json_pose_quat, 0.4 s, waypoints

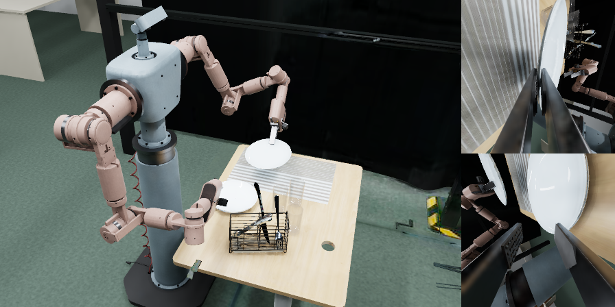R 318 -106 96, -11 87 -47, -14 -48 -86, 45. L 431 285 122, 8 -83 -56, -5 -56 83, 3. Camera 784 -1241 1123, -28 78 -56, 94 34 0
{"right": {"position": [0.318, -0.106, 0.096], "rotation": [0.506, -0.858, 0.033, 0.082], "gripper": 0.045}, "left": {"position": [0.431, 0.285, 0.122], "rotation": [0.469, 0.882, -0.005, 0.047], "gripper": 0.003}}

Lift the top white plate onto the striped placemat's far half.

{"right": {"rotation": [0.506, -0.858, 0.034, 0.082]}, "left": {"position": [0.564, 0.291, 0.058], "rotation": [0.467, 0.860, 0.178, 0.104], "gripper": 0.000}}
